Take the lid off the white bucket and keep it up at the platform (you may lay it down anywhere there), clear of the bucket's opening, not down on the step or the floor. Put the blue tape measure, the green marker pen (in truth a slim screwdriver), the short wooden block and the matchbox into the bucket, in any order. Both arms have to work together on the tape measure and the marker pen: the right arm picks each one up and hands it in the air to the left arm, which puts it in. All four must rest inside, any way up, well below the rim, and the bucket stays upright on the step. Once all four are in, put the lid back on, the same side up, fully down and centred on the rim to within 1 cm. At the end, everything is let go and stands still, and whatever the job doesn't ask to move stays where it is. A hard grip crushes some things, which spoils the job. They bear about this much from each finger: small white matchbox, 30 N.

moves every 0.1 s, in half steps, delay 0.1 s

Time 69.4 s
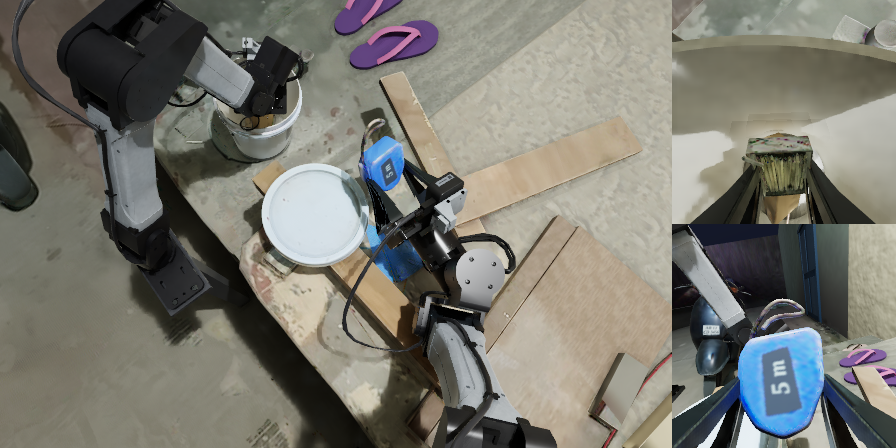C574 R517645308446490584582515555058 L461704381490583555599510503034

L496480509509494499500
L496480509508496498500
L498482508506496499500
L499484506
L501482506
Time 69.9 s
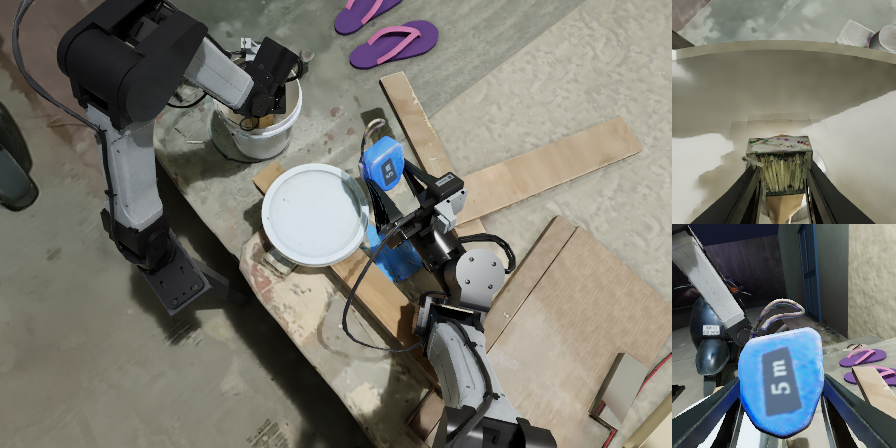C574 R517645308446490584582515555058 L460704381488581557599511505034

L503486505
L502490503
hold
hold
hold
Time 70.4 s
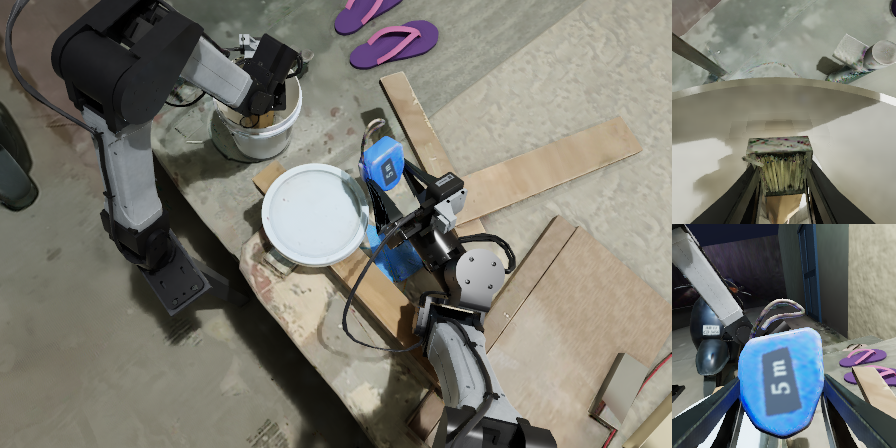C574 R517645308446490584582515555058 L460702382489580559599510506034

L500502500498502501520
L500502500498502501520
L500502500500502500512
hold
hold
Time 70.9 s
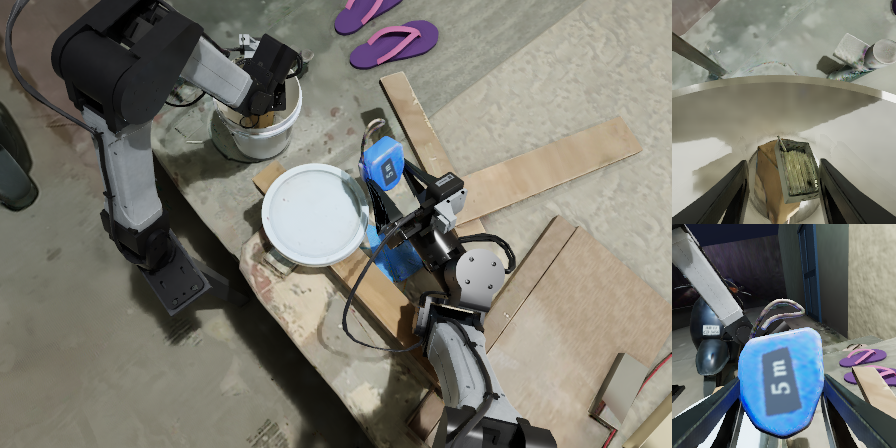C574 R517645308446490584582515555058 L460702382488580558599510506053

hold
L507456500
L512412500
L523372491498506497500
L534358486497508495500
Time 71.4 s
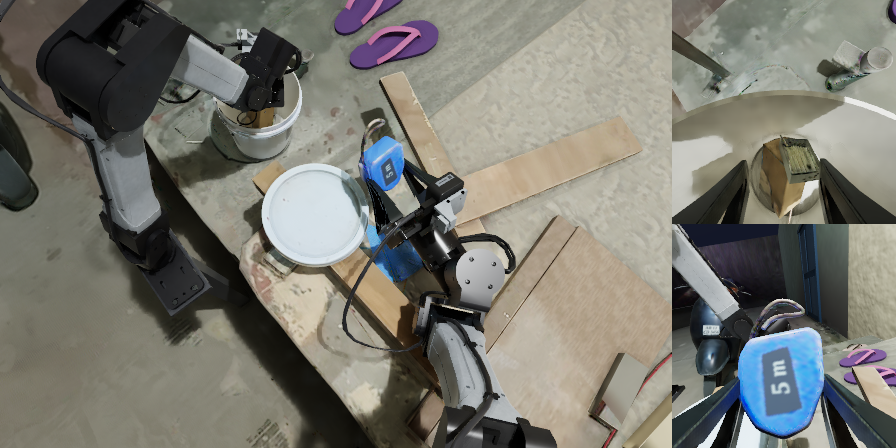C574 R517645308446490584582515555058 L459698381488581558599510506053

L541376456489518493500
L547402427479526492500
L553428402470534490500
L560438395469540484500
L565442392470544481500
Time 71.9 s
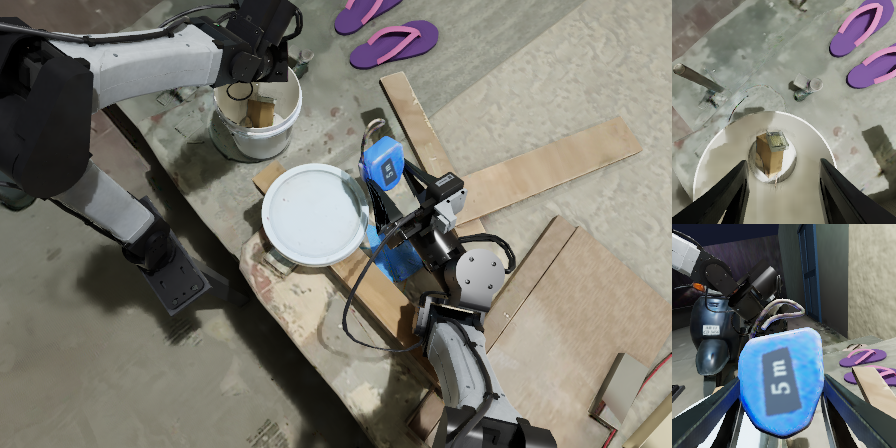C574 R517645308446490584582515555058 L468668375502581559600501495053

L567444391470546481500
L572442392471548480500
L574440391472548477500
L575438388472548477500
L574434387472548477500
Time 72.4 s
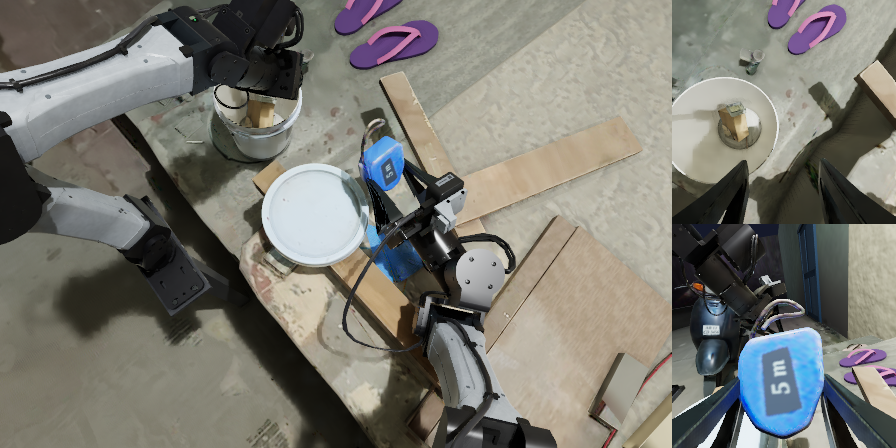C574 R517645308446490584582515555058 L480655356527586544594486469053

L574430387473548479500
L573430385473548479500
L570428382473548479500
L569426380472548477500
L564434390474544481500
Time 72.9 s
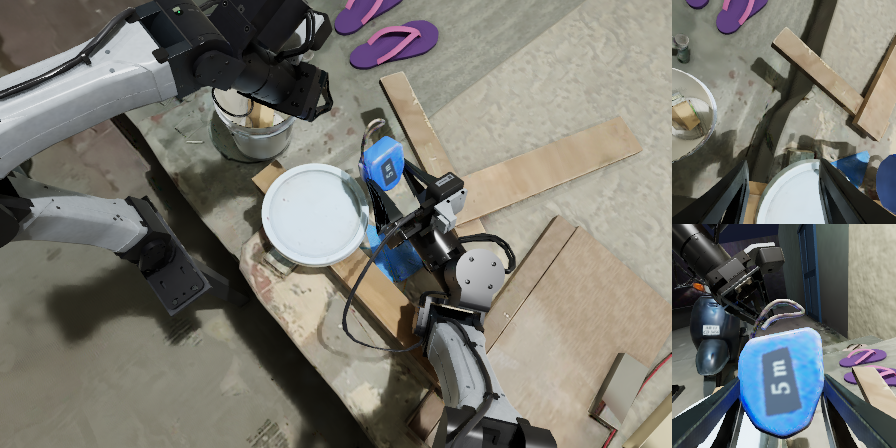C574 R517645308446490584582515555058 L493641337548585522579469448053

L555444405478538483500
L543456422480532486500
L535468439482526490500
L535480450485524491500
L537490456486522492500
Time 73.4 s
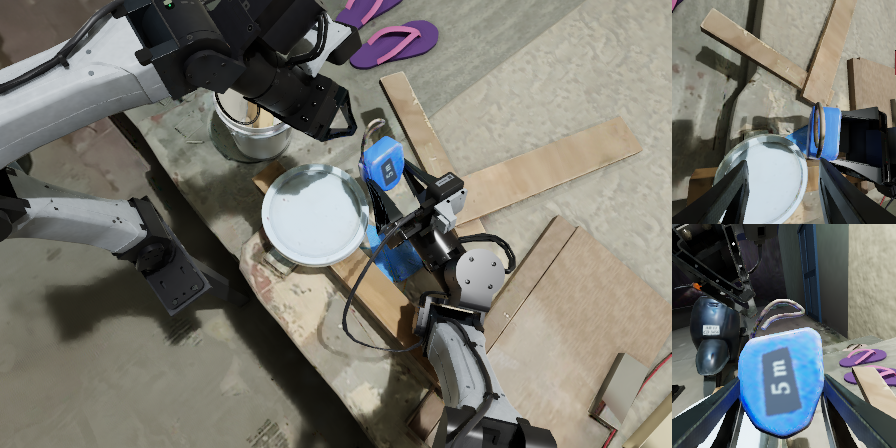C574 R517645308446490584582515555058 L501631323558581505566457438053

L537496461486522492500
L536496466489520493500
L536492471490518492500
L535488474492516491500
L536488475493516488500
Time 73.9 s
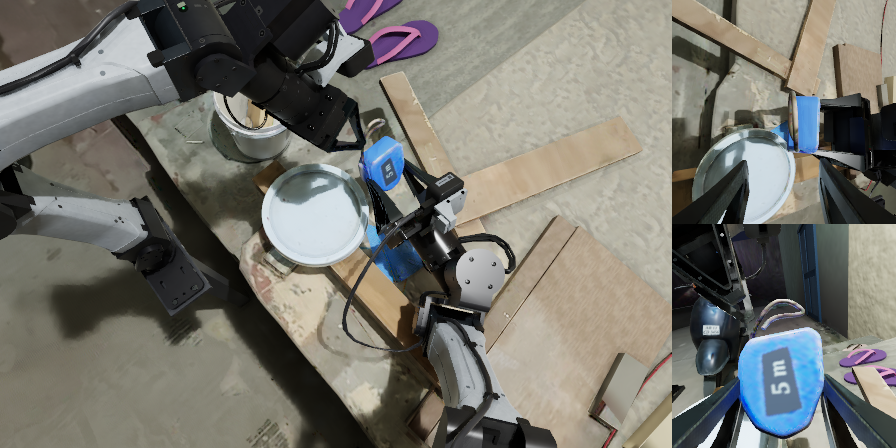C574 R517645308446490584582515555058 L504631318560580495559452435053

L537488477493516488500
L534488479494516490500
L529490482495512491500
L525490487498510492500
L523488488498510492500
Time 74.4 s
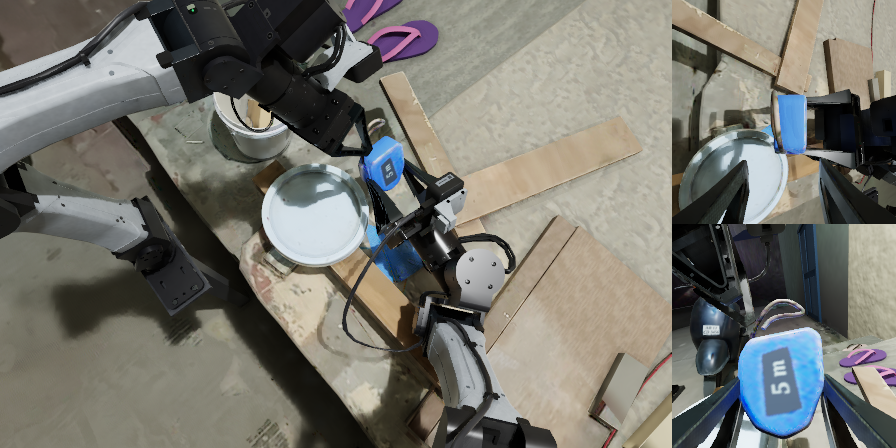C574 R517645308446490584582515555058 L506631315561579491556449434053

L521488489498508492500
L521488489499508494500
L518490491499508494500
L514494496498504497500
L506498499
